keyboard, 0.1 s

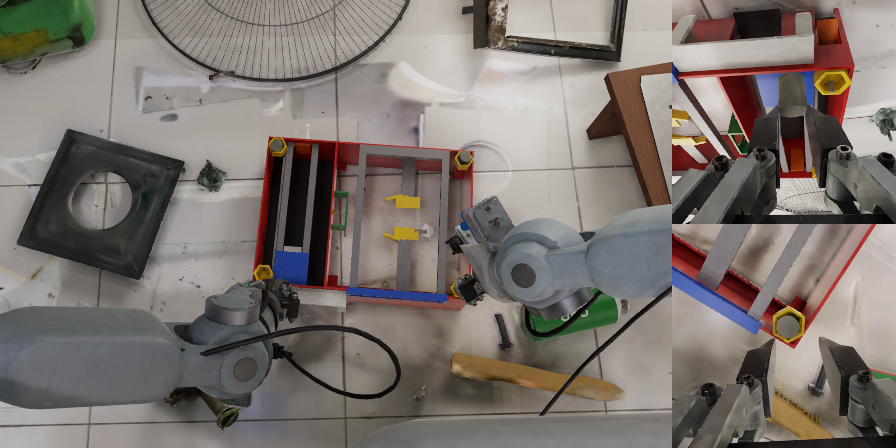R 200 1038 228, -6 99 13, 86 -1 50, 30. L -83 1036 229, 12 88 45, -98 4 17, 17. Camera 1183, 0 96 30, 100 0 0

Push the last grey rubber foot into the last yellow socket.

L> a6 w5 i2 e1 x17
